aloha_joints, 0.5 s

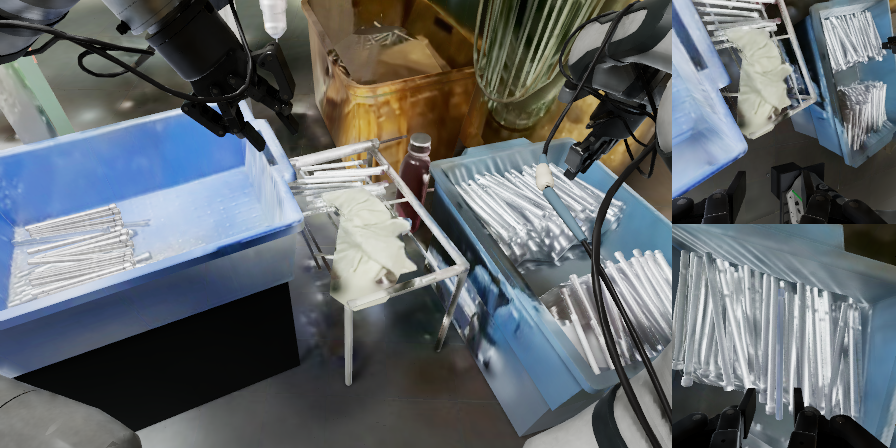R joints 10 8 -28 -117 12 128 -60, 569 -464 248, 10 7 -99, 56 -83 0, 36. L joints -15 -37 0 -132 -31 101 -10, 341 84 488, 0 -52 -85, -1 -85 52, 51. Camera -106 -11 820, 67 3 -74, 4 -100 0
[-0.255, -0.650, 0.007, -2.303, -0.538, 1.764, -0.179, 0.57, 0.175, 0.143, -0.496, -2.050, 0.207, 2.233, -1.040, 0.40]

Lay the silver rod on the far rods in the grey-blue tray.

done
